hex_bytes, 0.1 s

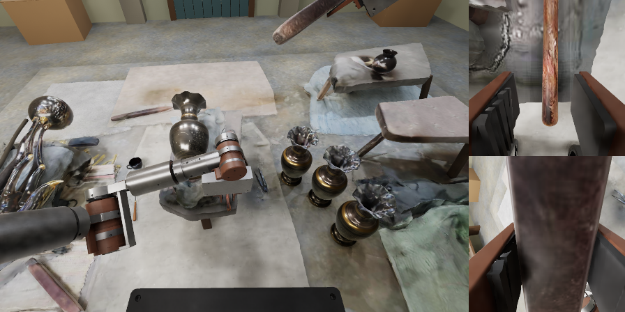R 197 136 542, -43 72 54, 59 68 -44, 32. L -27 655 392, -3 100 9, 99 2 12, 31. Base. Camera 950, 0 75 66, 100 0 0

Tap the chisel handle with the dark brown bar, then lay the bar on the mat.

800800800800800800FFF8077FE7FB7FF7FF7F6955800800800
